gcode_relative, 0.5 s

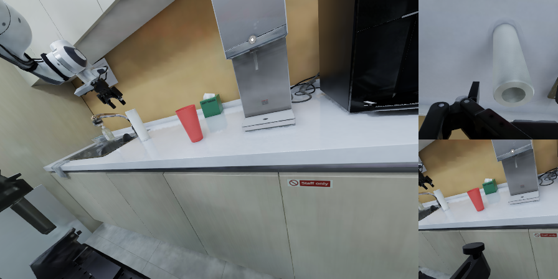R 666 399 254, 32 2 -95, -7 100 0, 88. Camera 111 -437 222, 80 47 -37, 37 -87 -31

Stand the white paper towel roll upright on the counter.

G91 G1 X35.2 Y7.2 Z-28.7 A-0.3 B-1.4 C0.1 S88.2
